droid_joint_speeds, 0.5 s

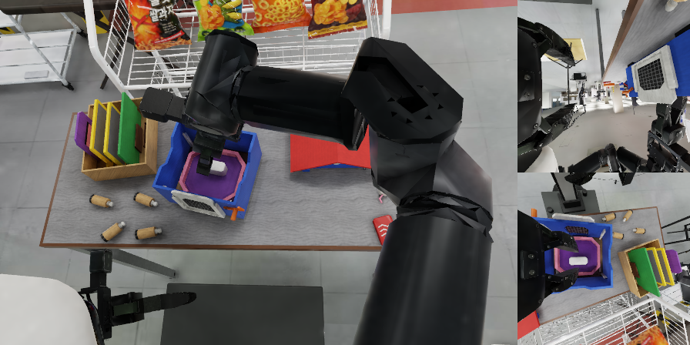R joints -88 -22 100 -88 -68 60 16, 469 8 108, 7 30 -95, 97 -24 0, 42. L joints 26 3 8 -114 23 80 -68, 182 23 77, 18 -98 -13, -8 -15 99, 93. Camera 135 -192 839, 37 11 -92, 0 -99 -12

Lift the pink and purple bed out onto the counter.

[0.08, 0.03, 0.02, 0.09, 0.03, -0.06, -0.03, 0.55, 0.00, 0.00, 0.00, 0.00, 0.00, 0.00, 0.00, 0.00]
